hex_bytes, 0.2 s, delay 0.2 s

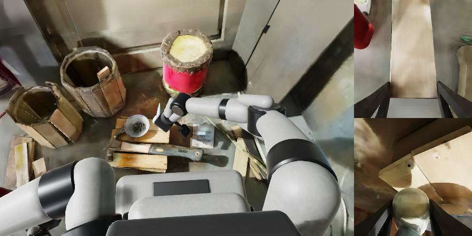R -65 850 409, -31 93 21, -54 1 -84, 42. L -517 933 52, -27 79 55, 89 -1 45, 56. Camera 990, 0 89 45, 100 0 0

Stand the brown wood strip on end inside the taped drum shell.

804802815800800800FFF8037F97FF800800800D4A
